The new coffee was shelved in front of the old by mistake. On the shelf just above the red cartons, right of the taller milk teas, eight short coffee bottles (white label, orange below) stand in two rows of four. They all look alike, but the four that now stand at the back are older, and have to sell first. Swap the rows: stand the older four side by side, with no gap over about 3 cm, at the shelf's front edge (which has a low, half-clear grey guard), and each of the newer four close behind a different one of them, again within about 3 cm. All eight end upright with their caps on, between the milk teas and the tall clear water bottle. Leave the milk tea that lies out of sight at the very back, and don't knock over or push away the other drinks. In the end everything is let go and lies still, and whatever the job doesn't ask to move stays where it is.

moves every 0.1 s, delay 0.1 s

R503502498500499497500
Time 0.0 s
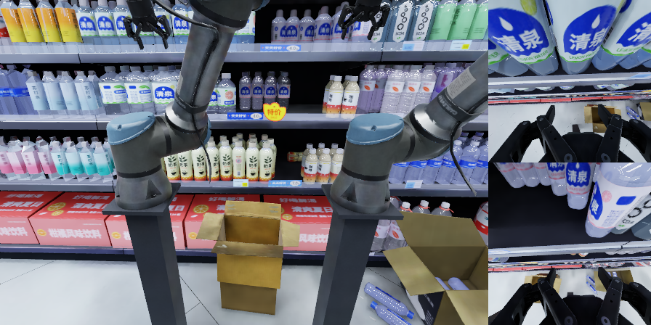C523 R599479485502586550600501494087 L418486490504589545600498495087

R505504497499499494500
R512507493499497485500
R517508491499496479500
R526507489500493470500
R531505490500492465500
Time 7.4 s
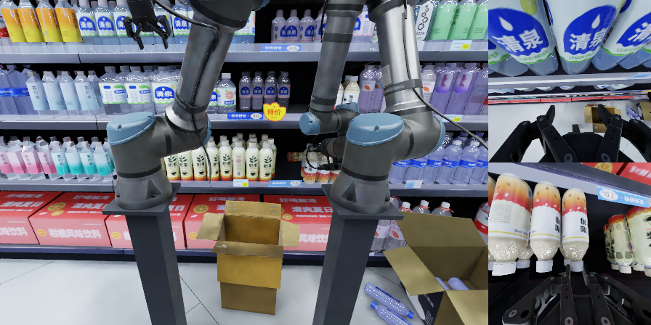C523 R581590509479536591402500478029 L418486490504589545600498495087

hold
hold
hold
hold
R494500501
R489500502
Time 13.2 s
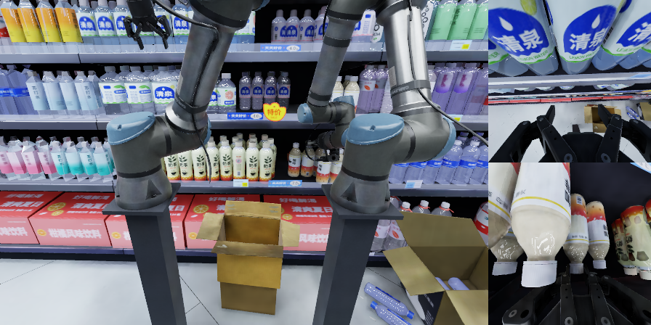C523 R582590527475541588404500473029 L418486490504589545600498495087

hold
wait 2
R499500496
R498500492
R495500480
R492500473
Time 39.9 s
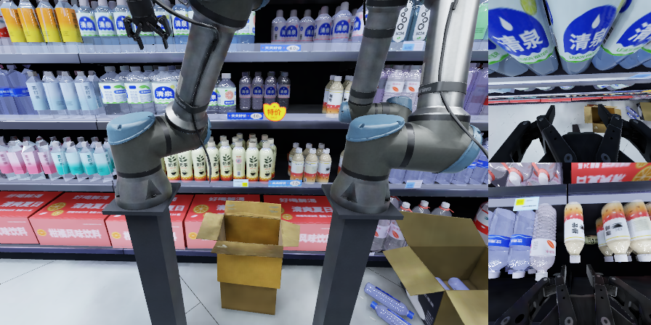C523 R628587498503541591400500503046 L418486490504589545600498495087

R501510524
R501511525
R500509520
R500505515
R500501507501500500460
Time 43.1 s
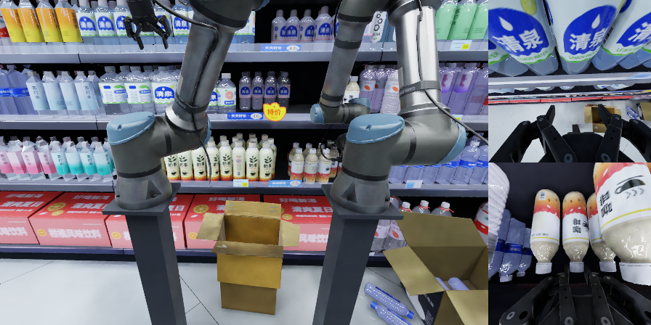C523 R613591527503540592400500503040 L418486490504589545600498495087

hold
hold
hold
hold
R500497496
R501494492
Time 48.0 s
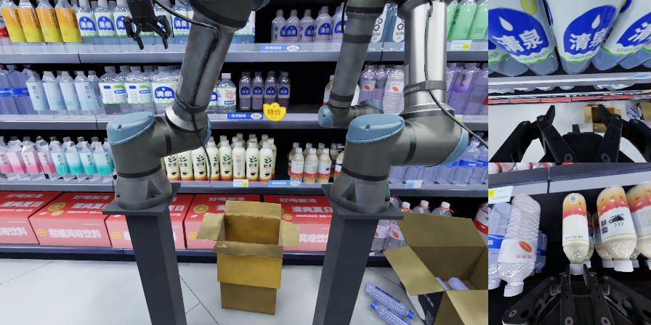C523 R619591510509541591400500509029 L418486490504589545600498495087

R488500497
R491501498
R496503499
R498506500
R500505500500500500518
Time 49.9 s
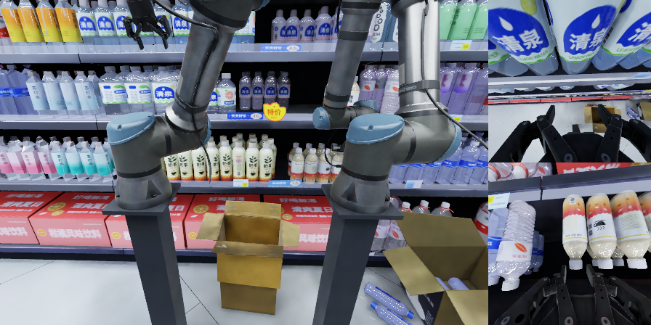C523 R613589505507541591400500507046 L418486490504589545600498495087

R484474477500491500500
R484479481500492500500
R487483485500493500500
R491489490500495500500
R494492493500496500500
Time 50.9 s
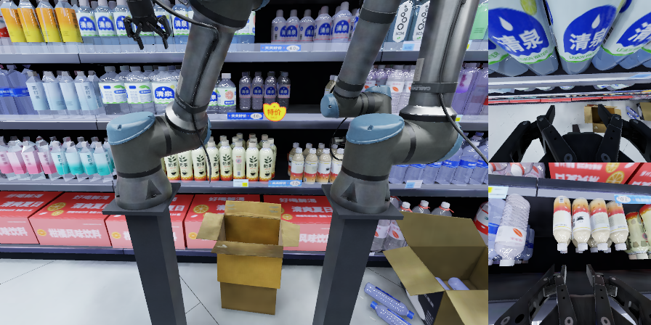C523 R605578494494541591400500493046 L418486490504589545600498495087

hold
hold
hold
hold
hold
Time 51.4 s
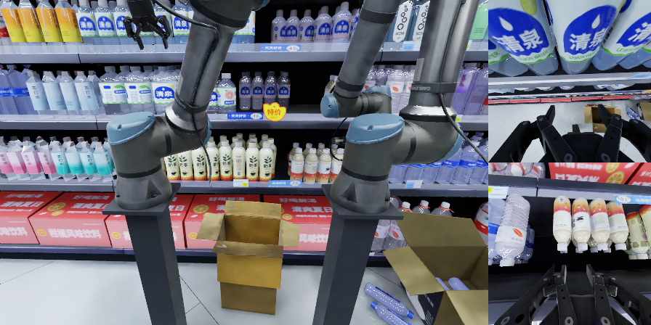C523 R605578494494541591400500493046 L418486490504589545600498495087

hold
hold
hold
hold
hold
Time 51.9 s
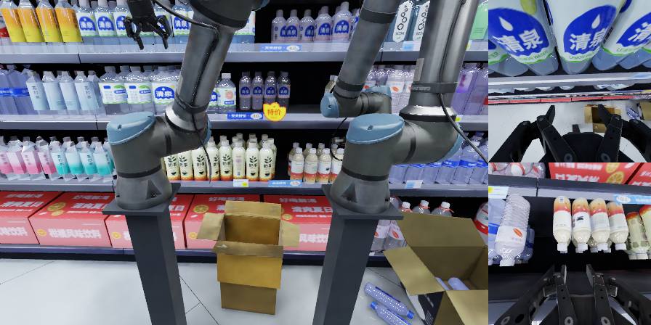C523 R605578494494541591400500493046 L418486490504589545600498495087

done
